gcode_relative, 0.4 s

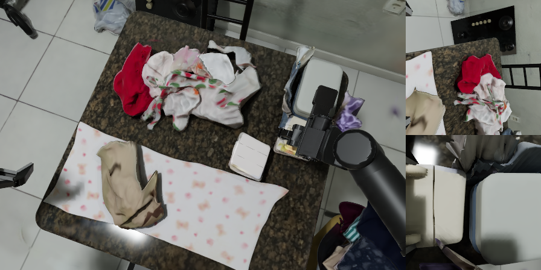R 541 -160 76, 26 -1 -97, -3 -100 1, 82. L 260 475 223, 77 -23 -60, -27 -96 2, 107. Camera 219 14 959, 27 9 -96, 32 -95 0

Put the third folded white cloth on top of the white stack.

T1 G91 G1 X-3.7 Y2.9 Z5.5 A0.0 B0.0 C0.0 S71.8
